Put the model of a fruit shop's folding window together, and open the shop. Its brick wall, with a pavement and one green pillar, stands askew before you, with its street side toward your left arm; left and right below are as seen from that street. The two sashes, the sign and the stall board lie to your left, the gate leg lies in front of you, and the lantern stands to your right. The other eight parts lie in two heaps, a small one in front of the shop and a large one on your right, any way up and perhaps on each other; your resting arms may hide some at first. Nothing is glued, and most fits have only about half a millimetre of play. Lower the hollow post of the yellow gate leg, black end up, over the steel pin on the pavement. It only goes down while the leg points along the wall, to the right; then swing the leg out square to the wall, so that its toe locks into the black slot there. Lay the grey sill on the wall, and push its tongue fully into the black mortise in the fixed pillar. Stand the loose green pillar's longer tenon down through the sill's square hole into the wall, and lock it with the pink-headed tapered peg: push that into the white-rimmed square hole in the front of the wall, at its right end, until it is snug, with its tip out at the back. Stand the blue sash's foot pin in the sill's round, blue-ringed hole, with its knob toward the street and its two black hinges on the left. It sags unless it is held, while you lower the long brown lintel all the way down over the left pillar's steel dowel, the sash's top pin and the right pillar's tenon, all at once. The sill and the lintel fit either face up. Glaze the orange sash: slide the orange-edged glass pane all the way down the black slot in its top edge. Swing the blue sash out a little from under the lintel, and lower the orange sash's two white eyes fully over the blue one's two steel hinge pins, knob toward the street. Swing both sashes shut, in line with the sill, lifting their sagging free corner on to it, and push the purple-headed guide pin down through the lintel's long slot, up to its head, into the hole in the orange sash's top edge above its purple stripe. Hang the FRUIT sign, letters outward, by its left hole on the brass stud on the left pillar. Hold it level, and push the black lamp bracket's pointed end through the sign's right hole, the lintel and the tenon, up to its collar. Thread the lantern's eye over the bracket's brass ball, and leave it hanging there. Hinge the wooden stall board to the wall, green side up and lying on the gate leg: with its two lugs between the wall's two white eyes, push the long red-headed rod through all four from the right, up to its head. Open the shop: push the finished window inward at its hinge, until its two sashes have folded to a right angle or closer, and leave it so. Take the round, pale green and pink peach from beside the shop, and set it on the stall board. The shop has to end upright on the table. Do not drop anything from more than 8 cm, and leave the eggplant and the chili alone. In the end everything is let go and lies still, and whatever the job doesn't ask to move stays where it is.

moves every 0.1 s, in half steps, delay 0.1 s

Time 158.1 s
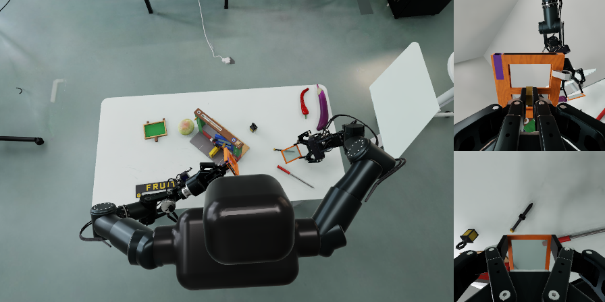C571 R576783343451587509535529411062e598677302 L499739315585476547449438560011e397722263

R465456504507532524490e552480449
R479470503480552521490e541494463
R494488501453574523490
R497498499446580522490
R500500500445580520490
